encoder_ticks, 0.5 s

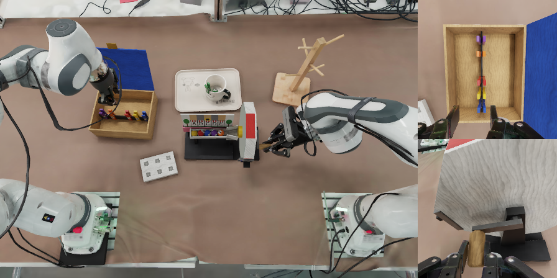R joints 17 -13 27 -162 91 141 -120, 236 -179 143, -12 67 -73, 98 -2 -18, 23. L joints -17 -17 -1 -146 -2 129 -105, 404 384 226, 0 0 -100, 100 -6 0, 42. Camera -43 27 1046, 32 1 -95, 0 -100 -1
2246,1895,2357,203,3086,3650,682,23,1852,1855,2032,389,2030,3521,857,42

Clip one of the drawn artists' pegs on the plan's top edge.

2203,2046,2344,276,3093,3684,577,0,1881,1888,2081,334,2049,3610,925,42
